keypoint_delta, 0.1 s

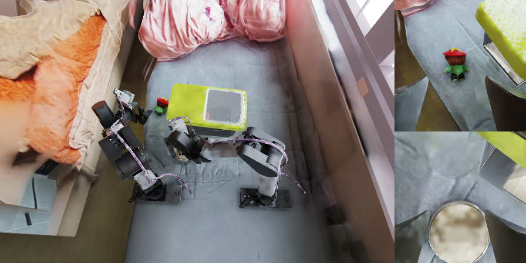R -86 891 423, -37 64 67, 87 0 49, 86. L -258 787 561, 54 18 82, 84 -3 -54, 86. Camera 940, -1 88 48, 100 1 0

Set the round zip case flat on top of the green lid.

R511497489502516480508517488 L500500500504500498496500503
